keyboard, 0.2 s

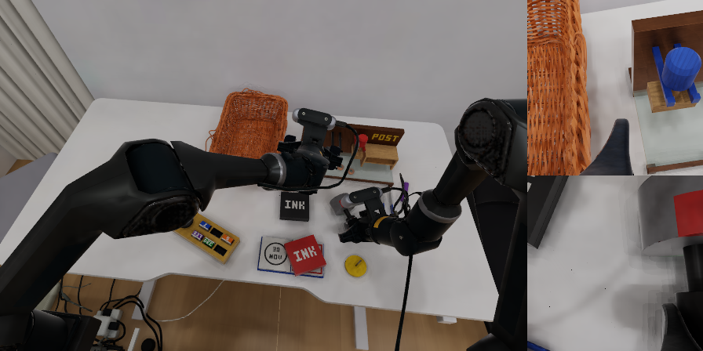R 226 653 289, -17 87 47, 94 0 34, 26. L 113 537 446, 15 62 77, 96 9 -25, 77. Camera 681, 0 83 56, 100 0 0

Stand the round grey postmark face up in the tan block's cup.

R> a1 r9 x12 L> a27 f4 s20 k4 e15 j5
